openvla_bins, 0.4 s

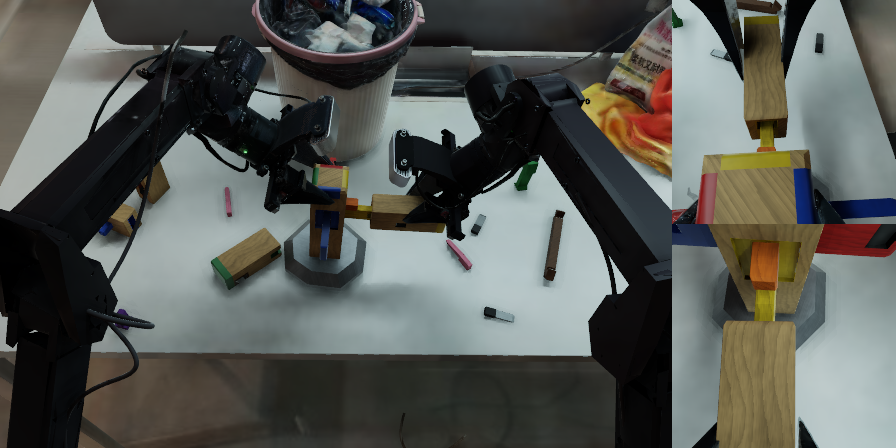R 107 -21 726, -58 43 69, 9 -81 58, 33. L -13 -55 693, 75 42 51, -7 82 -57, 48. Camera 716, 2 -58 -81

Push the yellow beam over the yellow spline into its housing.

127 128 127 127 131 128 51 127 128 129 127 130 128 98
